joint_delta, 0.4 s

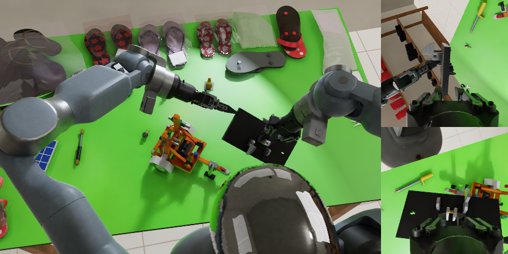R joints -113 -17 83 125 7 19 -60, 351 -173 239, 11 36 -93, 39 84 37, 19. L joints -45 -64 99 -78 59 -37 -53, 439 -101 276, -34 -84 -41, 57 17 -81, 25. Camera -38 104 1206, 43 -8 -90, -18 -98 0

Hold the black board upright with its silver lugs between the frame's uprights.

R501498505498508501510481 L485460541499481532471499
